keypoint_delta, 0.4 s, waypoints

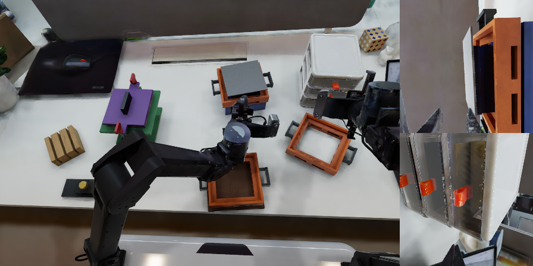R 341 586 415, 16 53 83, 10 -85 52, 0. L 63 616 437, 24 12 96, -2 99 -12, 17. Camera 742, -9 87 48, 99 11 0

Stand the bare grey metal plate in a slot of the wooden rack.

R500500500 L507523526499497500499506499
